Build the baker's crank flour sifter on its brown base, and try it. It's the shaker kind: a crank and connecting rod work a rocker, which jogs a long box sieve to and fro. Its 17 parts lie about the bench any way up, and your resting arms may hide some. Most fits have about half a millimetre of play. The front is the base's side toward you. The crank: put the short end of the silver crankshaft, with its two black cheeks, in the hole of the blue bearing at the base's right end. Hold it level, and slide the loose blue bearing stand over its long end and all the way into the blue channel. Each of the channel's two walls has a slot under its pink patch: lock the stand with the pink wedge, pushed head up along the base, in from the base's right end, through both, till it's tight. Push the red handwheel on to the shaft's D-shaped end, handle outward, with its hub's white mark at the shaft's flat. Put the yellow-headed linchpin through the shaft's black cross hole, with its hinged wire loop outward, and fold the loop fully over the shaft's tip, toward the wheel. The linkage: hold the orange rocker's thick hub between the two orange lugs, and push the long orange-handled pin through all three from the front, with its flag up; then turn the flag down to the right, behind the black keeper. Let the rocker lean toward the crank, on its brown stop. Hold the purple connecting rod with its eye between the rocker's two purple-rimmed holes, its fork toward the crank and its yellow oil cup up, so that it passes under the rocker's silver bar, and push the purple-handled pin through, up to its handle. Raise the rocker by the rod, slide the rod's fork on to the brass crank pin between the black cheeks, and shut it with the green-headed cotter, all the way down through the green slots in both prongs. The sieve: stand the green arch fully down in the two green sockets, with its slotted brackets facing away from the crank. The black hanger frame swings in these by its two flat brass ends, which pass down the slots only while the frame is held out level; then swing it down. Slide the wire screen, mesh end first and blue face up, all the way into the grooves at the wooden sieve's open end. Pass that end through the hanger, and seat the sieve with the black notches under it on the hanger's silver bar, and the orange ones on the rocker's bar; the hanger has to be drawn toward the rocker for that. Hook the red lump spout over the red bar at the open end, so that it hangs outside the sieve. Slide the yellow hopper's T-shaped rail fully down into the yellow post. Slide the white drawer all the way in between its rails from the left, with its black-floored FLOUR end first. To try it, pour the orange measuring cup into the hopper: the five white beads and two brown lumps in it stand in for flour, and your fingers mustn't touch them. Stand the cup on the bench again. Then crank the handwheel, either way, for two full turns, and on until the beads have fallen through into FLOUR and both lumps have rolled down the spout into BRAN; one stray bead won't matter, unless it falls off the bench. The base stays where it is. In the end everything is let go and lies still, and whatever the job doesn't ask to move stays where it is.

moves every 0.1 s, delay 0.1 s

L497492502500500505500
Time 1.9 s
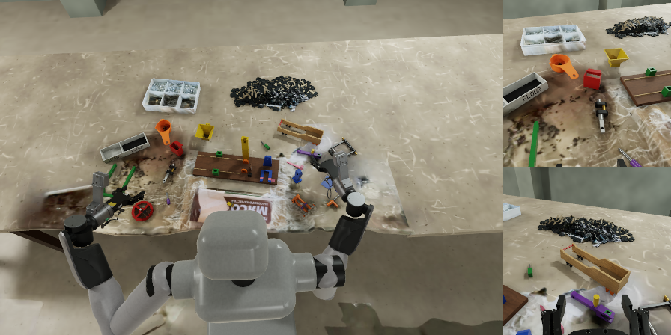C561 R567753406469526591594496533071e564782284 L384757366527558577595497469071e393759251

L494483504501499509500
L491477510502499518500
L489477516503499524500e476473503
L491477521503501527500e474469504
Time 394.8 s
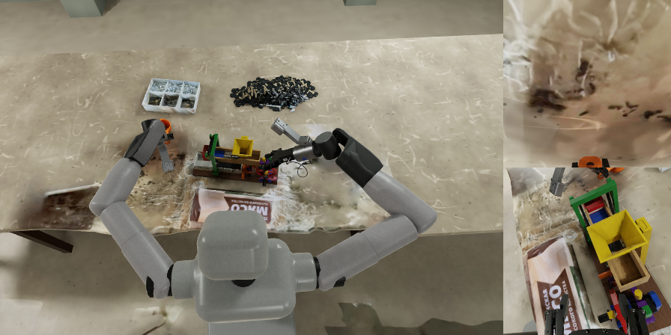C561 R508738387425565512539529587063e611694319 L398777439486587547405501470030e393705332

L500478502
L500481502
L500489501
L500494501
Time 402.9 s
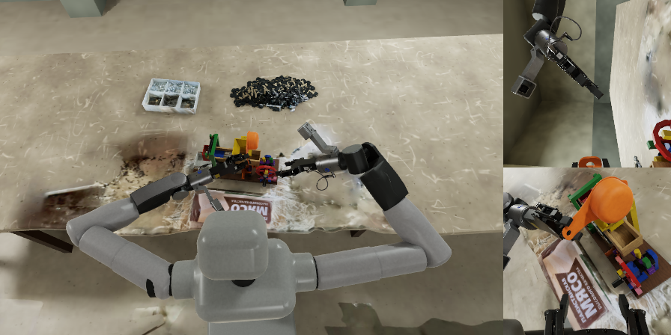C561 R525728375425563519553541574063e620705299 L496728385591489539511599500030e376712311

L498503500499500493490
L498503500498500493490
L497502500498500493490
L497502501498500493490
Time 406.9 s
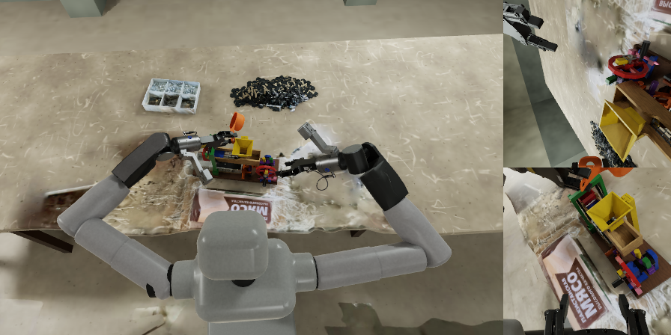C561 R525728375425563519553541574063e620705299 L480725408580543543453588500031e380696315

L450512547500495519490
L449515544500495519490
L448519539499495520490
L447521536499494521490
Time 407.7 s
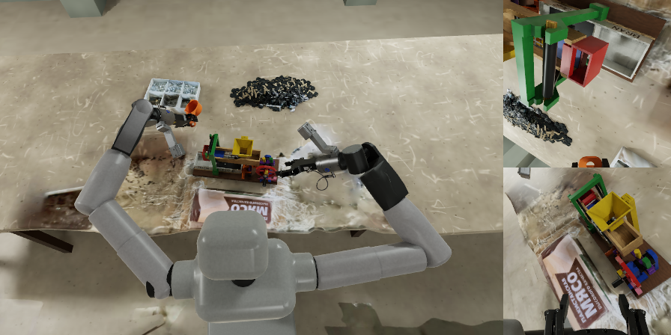C561 R525728375425563519553541574063e620705299 L434742437536580549413547487031e392690328

L446538513498494520490
L447540509498493520490
L452541503499494518490
L458541499499495516490
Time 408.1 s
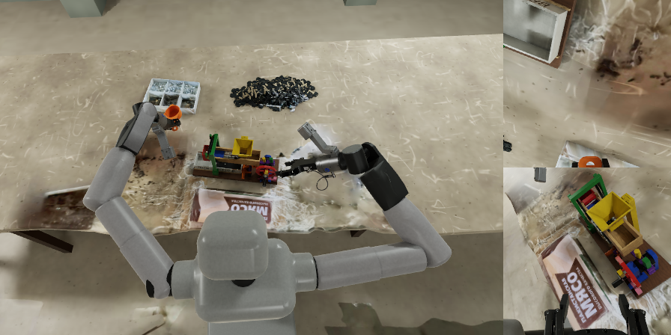C561 R525728375425563519553541574063e620705299 L411757441506587549405519477031e395692331

L469537497499496512490
L478533496498497509490
L488528496499498505490
L495524498
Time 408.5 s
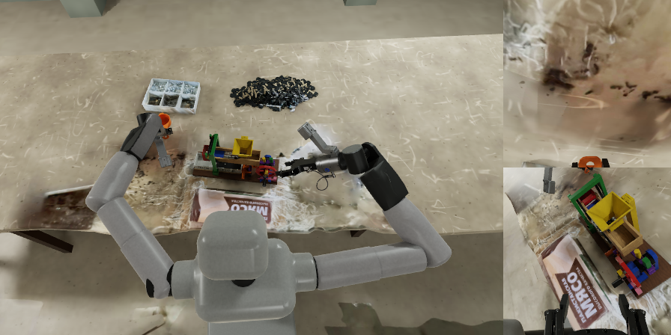C561 R525728375425563519553541574063e620705299 L399771440489587548404504472031e395696332

L499520498
L500516498
L500512499
L501509500
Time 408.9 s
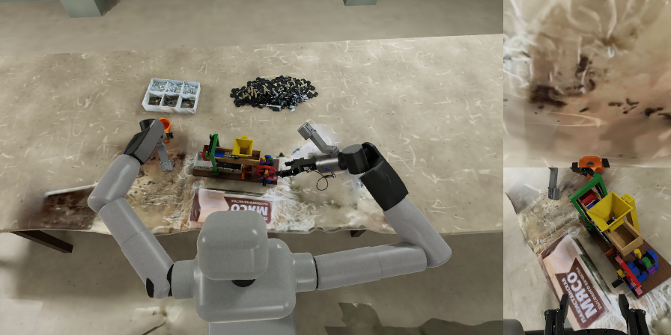C561 R525728375425563519553541574063e620705299 L398778440488587548404503471031e395699333

L501505500
hold
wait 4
L501501500500500500516
L500501500500500500516
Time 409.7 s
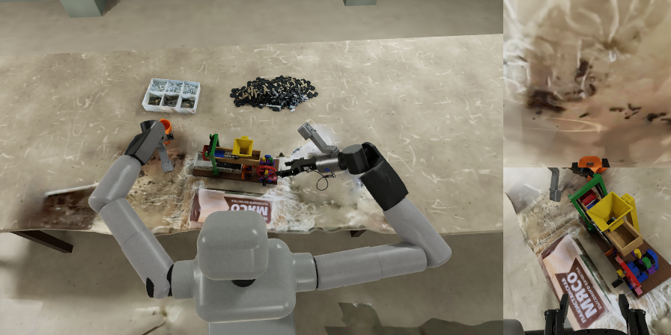C561 R525728375425563519553541574063e620705299 L398780440488587548404503471031e395700333

L500499500500500500514
L500497500
L501491497
L501486494
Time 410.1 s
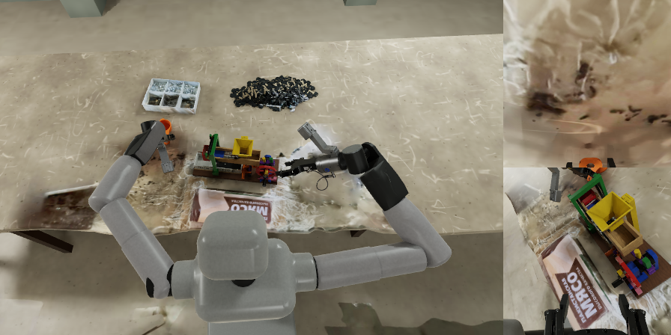C561 R525728375425563519553541574063e620705299 L398780439488587547404503471045e394699332

L502478491
L503473488
L504470488
L504470488
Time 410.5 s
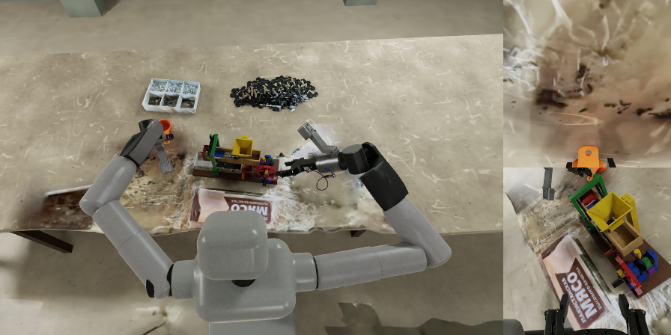C561 R525728375425563519553541574063e620705299 L399772435488587547404502471045e391696329

L502480493
L501491498
L500498500
L500498501
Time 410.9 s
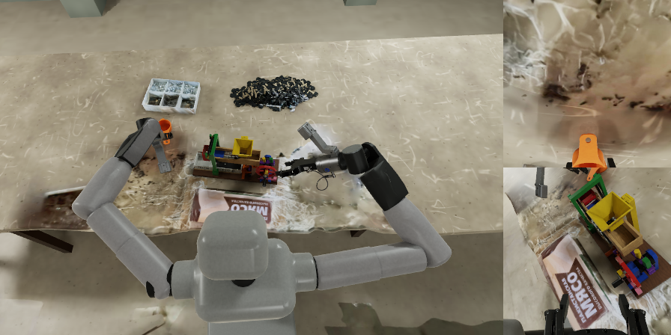C561 R525728375425563519553541574063e620705299 L400767432488587547404503471045e389693326

L500497501
L500497501
L500498501
L500498501
L500498500
L500498500
L500498501
L500497501
L500497501
L500498501
L500498501
R499495509503498500500 L505490493
R499491519505497500500 L510482486501501499500
R495492535510494500500 L520471475502503498500
R492494547513491500500 L528466465503504498500
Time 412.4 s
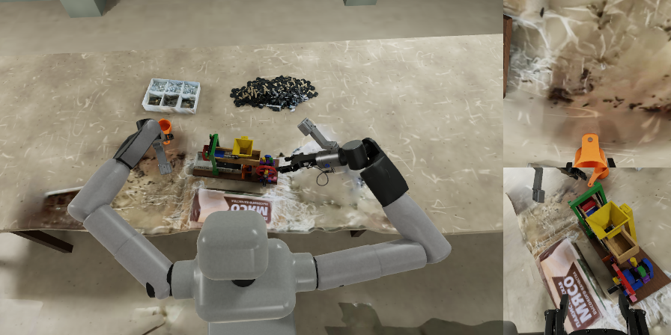C561 R524725380424561520550536579063e618702303 L403763428489587547404503472045e386691322

R488502554516488499500 L537464459504505498491
R486507559518487499500 L541465456504506497491
R484516555519486499500 L545468456504506497494
R484521553520486499500e476505545 L547470456504506497500
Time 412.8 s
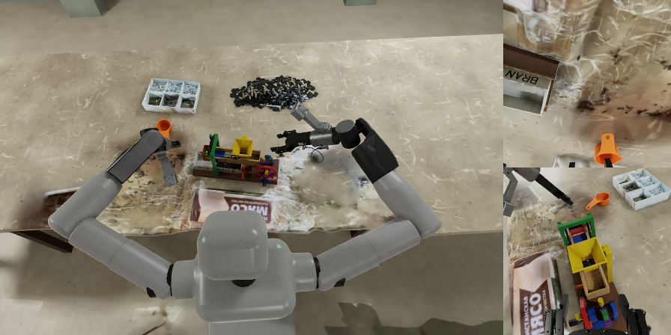C561 R518724402419554522534513593063e611695318 L418751412494586551403507478037e380687310

R484528546519486499500e475513543 L550474457503507496500
R482530543519485500500 L550477458503507496500
R483537536519485499500 L552481459503506496500
R483540533520486499500 L555484459503506496500e506482495
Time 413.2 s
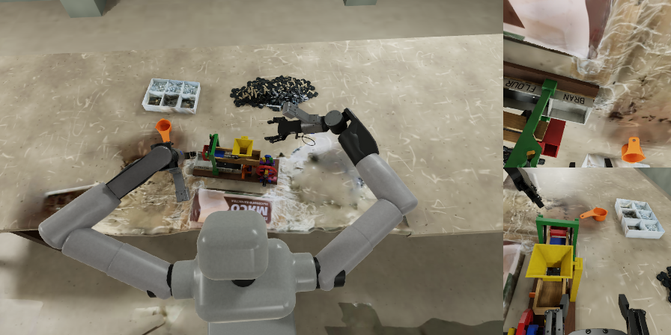C561 R511733421414548520513482597063e601699334 L438743395503584554402513486037e378685304

R483546526519486500500 L557490462503507497500e511477501
R483549521519486500500 L557494464502508498500
R484552514518487499500e469538523 L559501466501508497500
R485552509517488499500e469540519 L562505470500507496500
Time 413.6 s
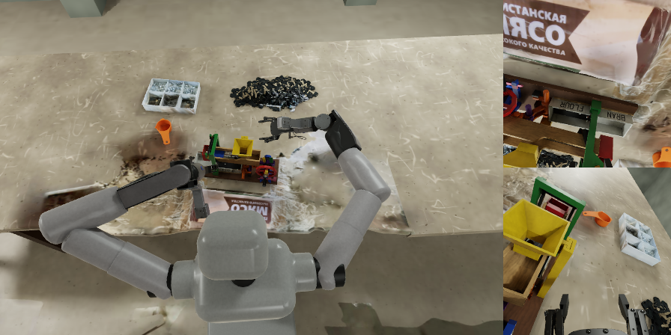C561 R505749431410542516493453588063e588708345 L462740380513582555402518495037e383677306

R488543503512491501500 L562515475499507497489e536476529
R491535499508494501500 L562521480499508498489e542480534
R495518499504497500500 L558532488498508499493
R498508500 L558538495497507498500
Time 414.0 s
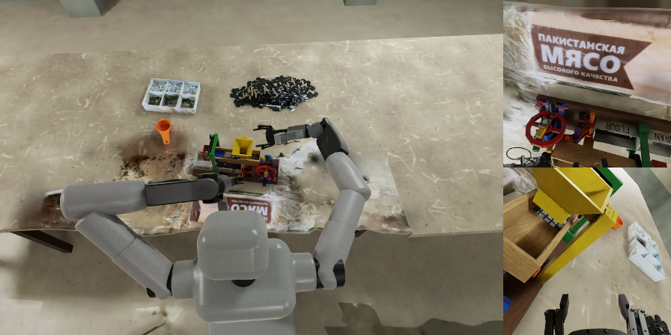C561 R501763432409539511483438577063e580719350 L487746373522582553403523504027e396671318

L549542505496505499500
L542544511496504499500
L528538514498502500500
L518531512498501500500
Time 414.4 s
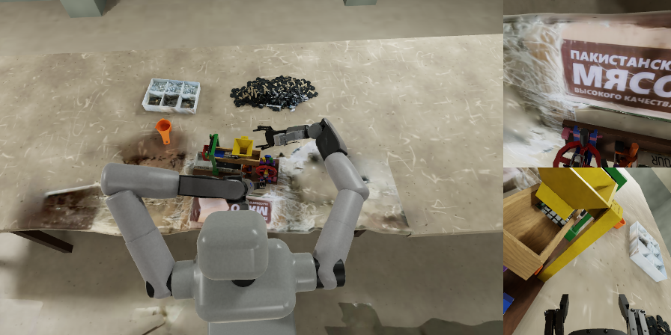C561 R501764432409539511483438577063e579719350 L506762376528583548404526510027e412674334

L508516508
L502505503
hold
hold
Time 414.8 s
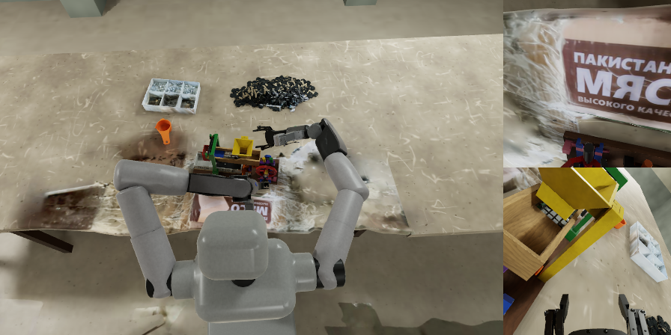C561 R501765432409539511483438577063e579719350 L509768378528584547404526510027e417678338

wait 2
L503506505
L505514509
L505518509
L505517509
L504513508
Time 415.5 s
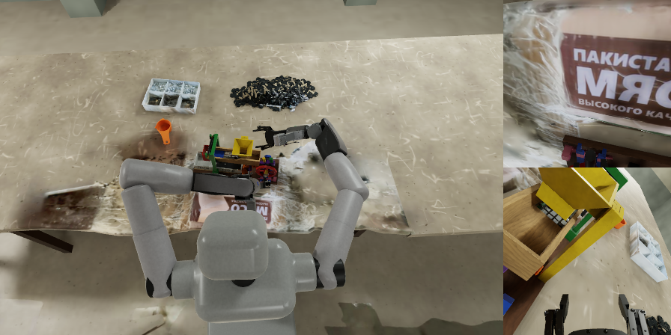C561 R501765432409539511483438577063e579719350 L511773381528584547404526511027e420680340

L503511506501500500500
L501506503
L500503501
hold
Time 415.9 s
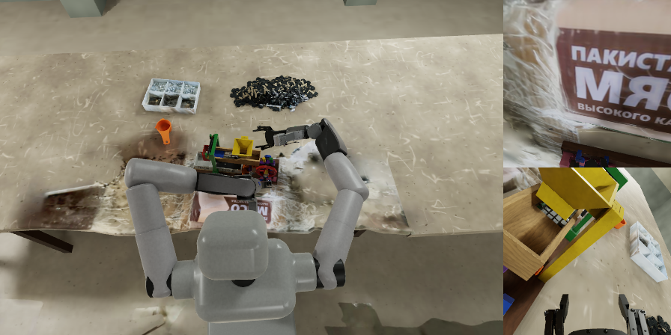C561 R501765432409539511483438577063e579719350 L512776383528583548404526511027e422682342

hold
hold
L500501500500500500483
L500501500500500500483
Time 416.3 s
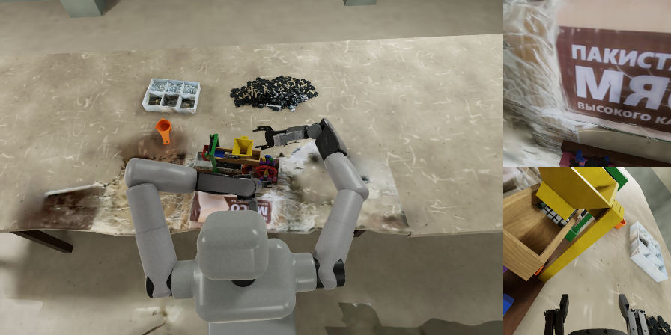C561 R501765432409539511483438577063e579719350 L512776383528583548404526511024e422682342

L500500500500500500489
L500500500500500500494
L499500500500500500494
L499500500500500500494
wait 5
L498500501
L495499502
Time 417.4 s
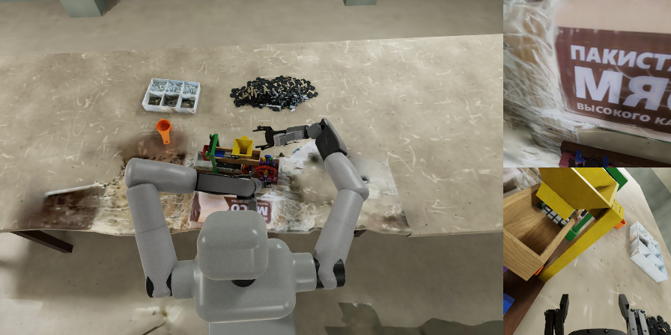C561 R501765432409539511483438577063e579719350 L512776383528583548404526511016e422682342

L491497502
L489496502
L489493502
L488491502
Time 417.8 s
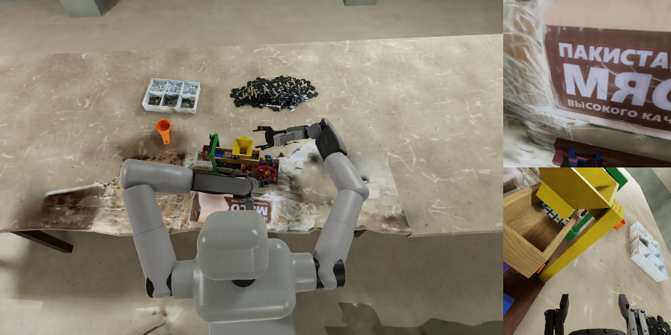C561 R501765432409539511483438577063e579719350 L508775384528583547404526511016e419681340

L491491503
L493489502
L494487502
L495488502
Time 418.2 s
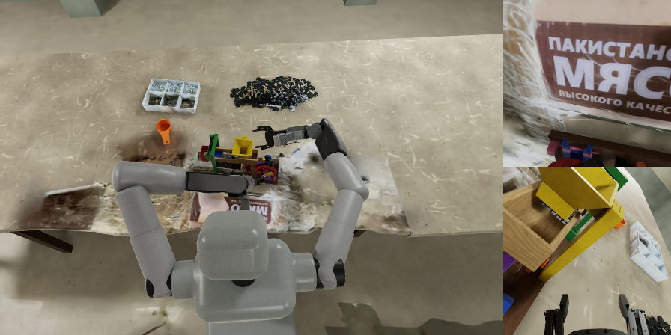C561 R501765432409539511483438577063e579719350 L505773384528583547404526511016e415680338

L497487501
L499485500
L501485501
L502487501
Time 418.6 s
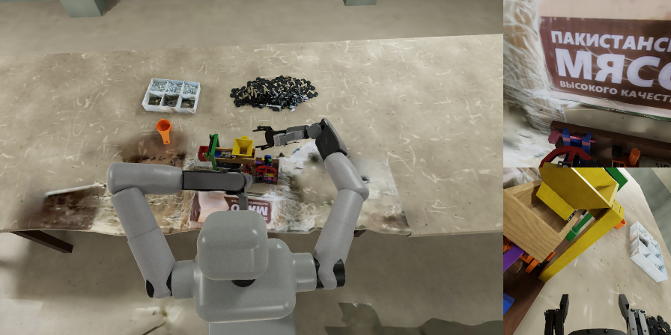C561 R501765432409539511483438577063e579719350 L504767384528584547404526511016e413677336

L503489501
L503491501
L504492501
L504492501
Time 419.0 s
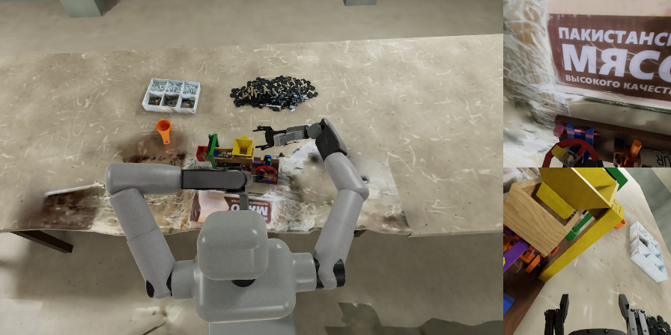C561 R501765432409539511483438577063e579719350 L504764384528584547404526511016e413676335

L505492500
L506493500
L506493501
L506494501
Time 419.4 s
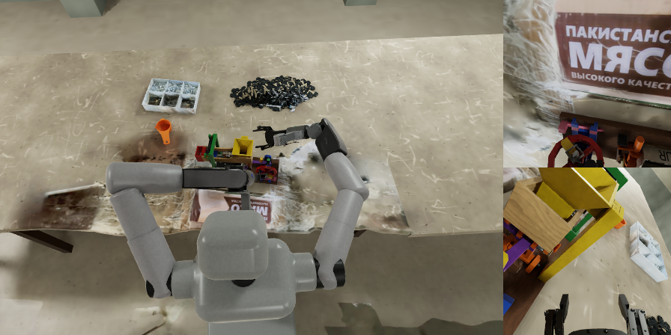C561 R501765432409539511483438577063e579719350 L506762384528584547404526511016e414675335

L506494500
L507494500
L508495500
L508495500
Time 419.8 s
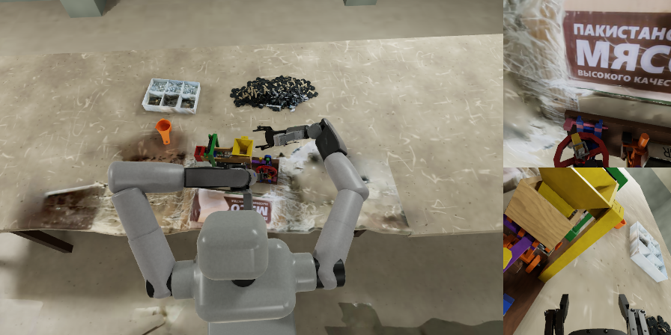C561 R501765432409539511483438577063e579719350 L508760384528584547404526511016e415674335

L508496500
L508497500
L507497500
L507498500
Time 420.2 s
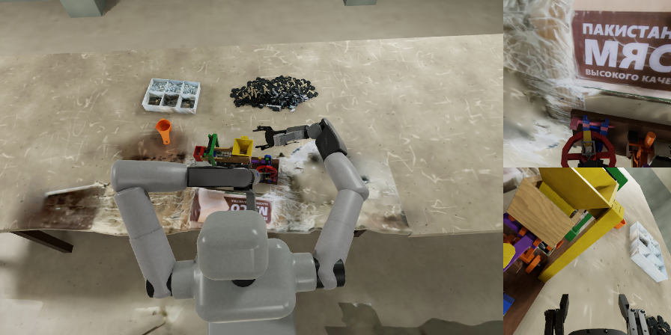C561 R501765432409539511483438577063e579719350 L511759383528583547404526511016e418674336

L507499500
L508499500
L508500500
L508500500
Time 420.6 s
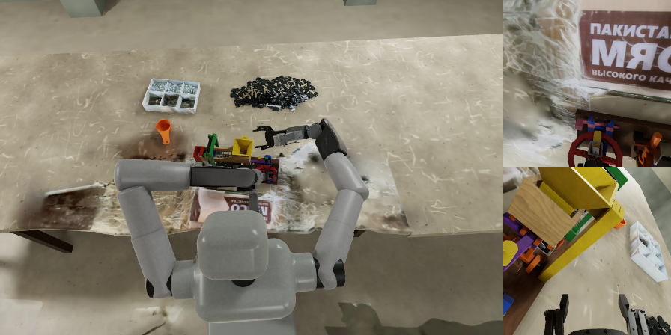C561 R501765432409539511483438577063e579719350 L513759383528583547404526511016e420674337

L507501500
L507501500
L507502500
L507502500
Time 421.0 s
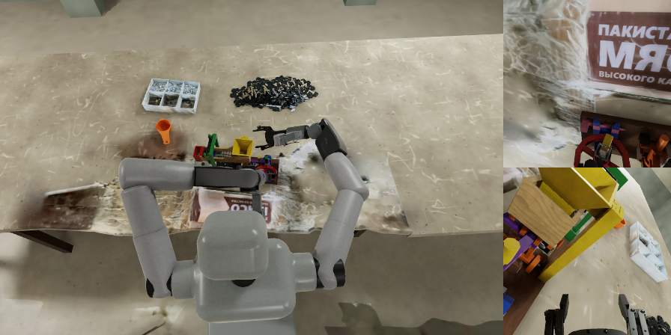C561 R501765432409539511483438577063e579719350 L516759383528583547404526511016e422674338

L507503500
L506503500
L506503500
L506504500
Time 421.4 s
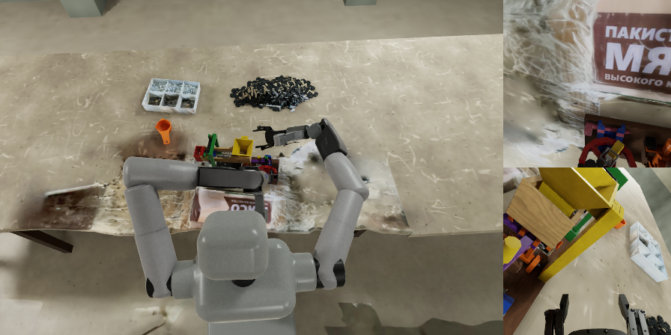C561 R501765432409539511483438577063e579719350 L518761383528583547404526511016e425675339

L506505500
L505505500
L504505500
L504505500
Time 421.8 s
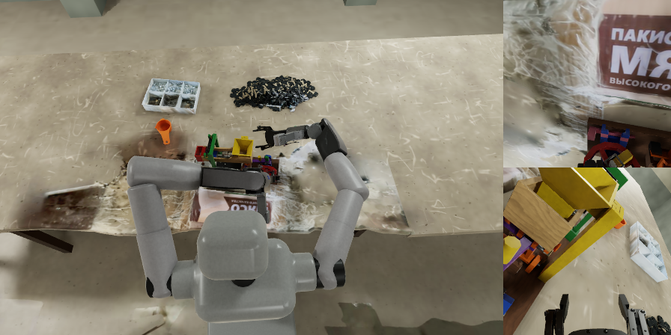C561 R501765432409539511483438577063e579719350 L520763382528583547404526511016e426676340

L504506500
L504506500
L503507500e501510505
L503508500e500511505
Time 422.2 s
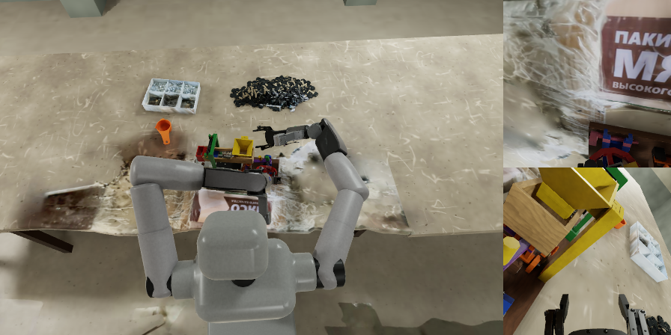C561 R501765432409539511483438577063e579719350 L521765382528583548404526511016e428677341

L502509500
L501509500
L499511501
L498513501
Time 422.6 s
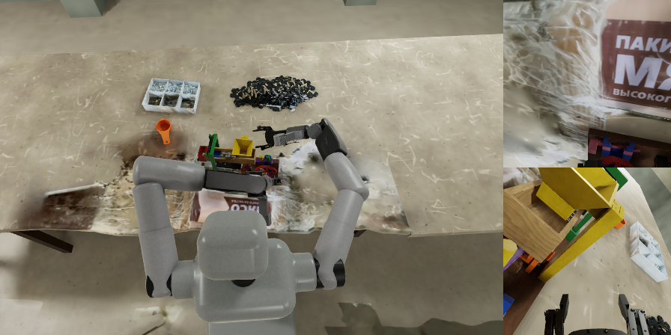C561 R501765432409539511483438577063e579719350 L521769382528583547404526511016e428680342

L495513501
L493512501
L494508501e493509503
L493506502e492509502
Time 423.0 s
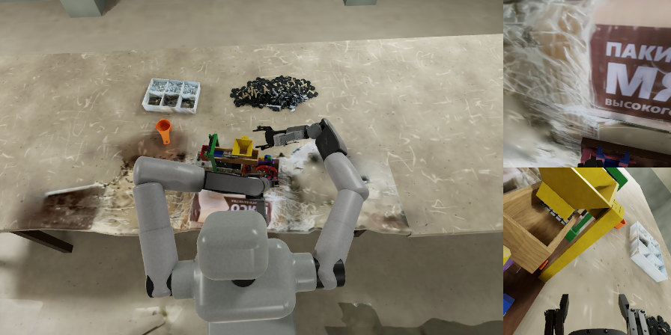C561 R501765432409539511483438577063e579719350 L519773383528583548404526511016e427682343

L492505501
L492505501
L492505502
L493503502
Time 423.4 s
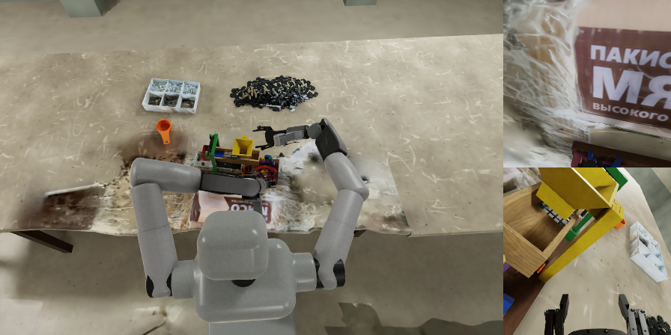C561 R501765432409539511483438577063e579719350 L516776383528583548404526511016e424684343

L493501501
L493501501
L494500501
L495500501
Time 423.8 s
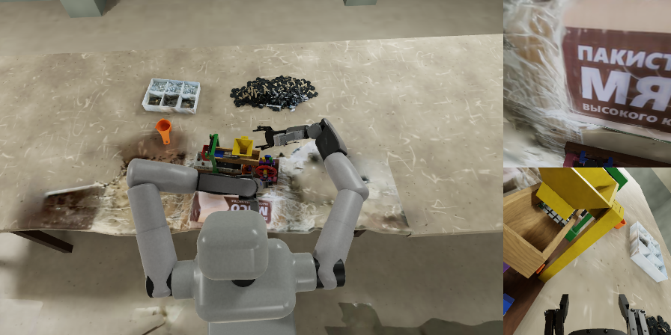C561 R501765432409539511483438577063e579719350 L513776383528583547404526511016e422684343

L495500501
L496500501
L496499501
L496499501
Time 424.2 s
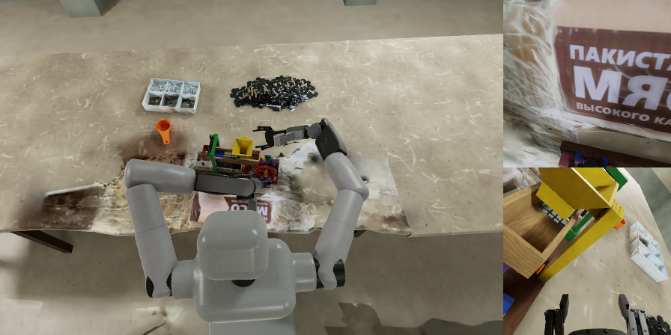C561 R501765432409539511483438577063e579719350 L512776383528583547404526511016e420684342

L496499501
L496498501
L495498501
L495498501
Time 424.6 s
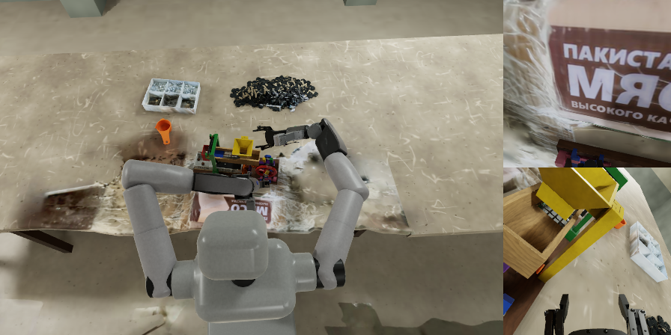C561 R501765432409539511483438577063e579719350 L510776384528583547404526511016e419684342

L496498501
L496498501
L496498501
L498499501
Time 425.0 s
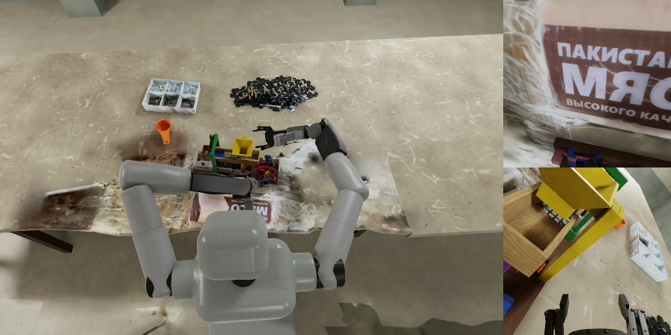C561 R501765432409539511483438577063e579719350 L508775384528583547404526511016e417684341

hold
hold
hold
L495495501
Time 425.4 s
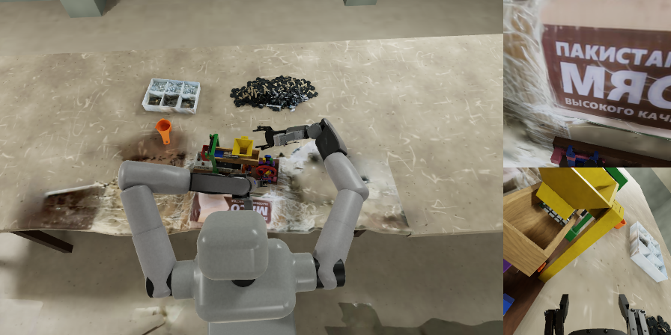C561 R501765432409539511483438577063e579719350 L508775384528583547404526511016e417683340

L491491502
L491491502
L493489502
L494487501
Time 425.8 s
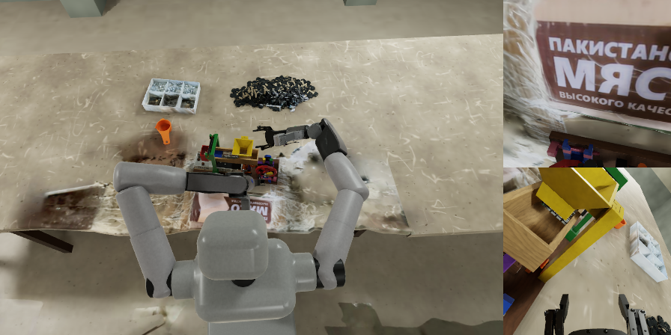C561 R501765432409539511483438577063e579719350 L505773384528583547404526511016e414682339

L496488501
L498487501
L499486501
L501486501
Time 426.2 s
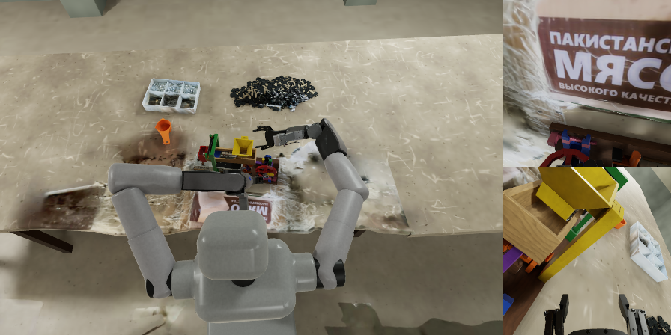C561 R501765432409539511483438577063e579719350 L504768384528583547404526511016e412680337

L502488500
L503490500
L503491500
L504492501
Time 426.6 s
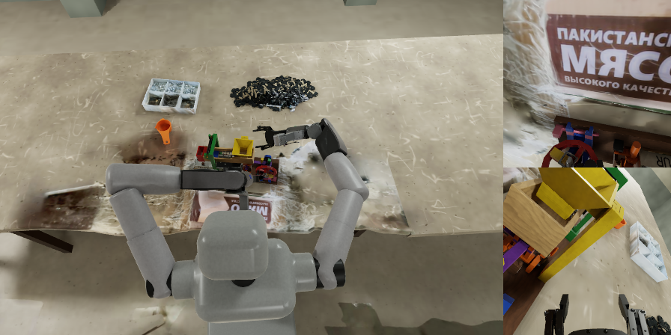C561 R501765432409539511483438577063e579719350 L504765384528583547404526511016e412678336

L505492501
L505492500
L505493500
L506494500
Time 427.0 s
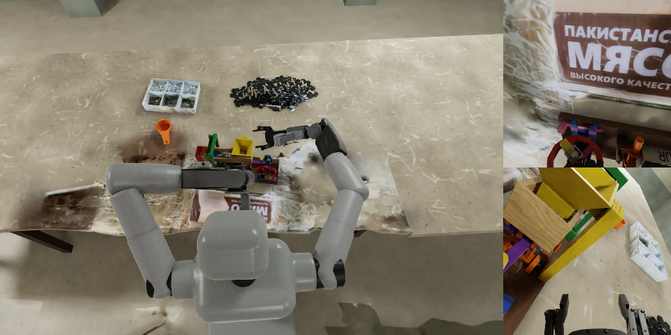C561 R501765432409539511483438577063e579719350 L506762384528583547404526511016e413677336

L506494500
L507494499
L507494499
L507495500
